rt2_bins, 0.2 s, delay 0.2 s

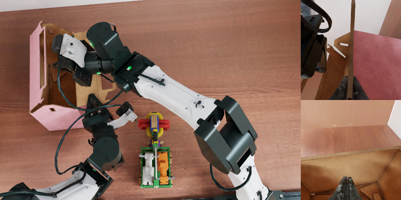R 379 247 248, 15 94 -31, 99 -15 1, 0. L 302 167 194, 96 27 -4, 0 -11 -99, 2. Camera 38 20 909, 33 -1 -94, -7 -100 -1

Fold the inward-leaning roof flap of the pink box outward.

0 124 146 122 132 129 126 255 128 128 128 128 128 128 255
